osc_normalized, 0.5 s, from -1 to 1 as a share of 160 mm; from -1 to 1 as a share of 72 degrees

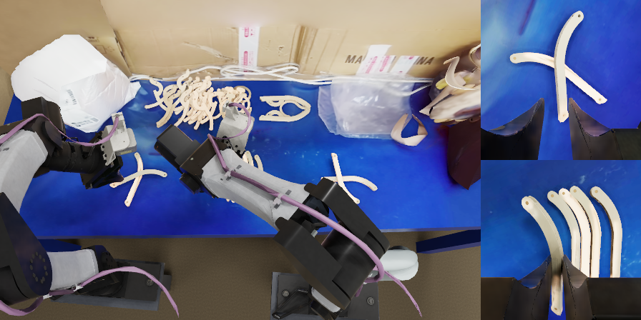R 253 2 45, 52 -23 -82, -35 -94 4, 10. L 225 243 51, 21 -57 -80, -89 -44 8, 25. Camera 11 -41 815, 33 2 -94, 8 -100 1

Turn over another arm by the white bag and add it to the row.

[-0.002, 0.003, 0.000, 0.000, 0.000, 0.000, 1.00, -0.134, 0.040, 0.074, 0.052, -0.163, 0.026, 0.44]
